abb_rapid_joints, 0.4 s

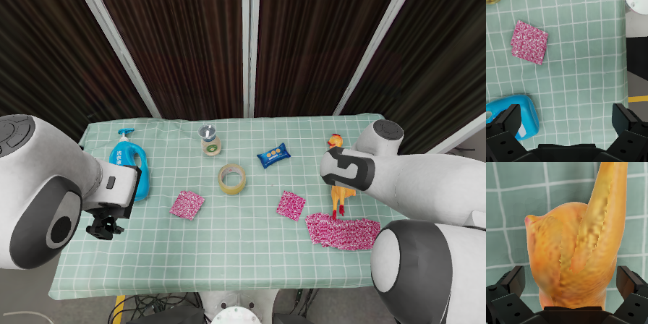R joints -9 28 -1 -124 0 151 125, 555 -347 29, -1 0 -100, 1 100 0, 85. L joints 1 -41 -1 -152 0 111 46, 331 254 317, 1 1 -100, -100 1 -1, 85. Camera 198 -37 890, 42 5 -90, 8 -100 -2
T_ROB_R: MoveAbsJ [-9.0,27.8,-0.7,-123.6,0.4,151.0,125.5], vmax, fine, tool0;
T_ROB_R: g_MoveTo 84.9;
T_ROB_L: MoveAbsJ [1.1,-41.4,-0.7,-152.4,0.2,111.5,46.1], vmax, fine, tool0;
T_ROB_L: g_MoveTo 84.9;

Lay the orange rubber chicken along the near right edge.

T_ROB_R: MoveAbsJ [-8.9,27.7,-0.7,-123.6,0.5,151.0,125.5], vmax, fine, tool0;
T_ROB_R: g_MoveTo 45.0;
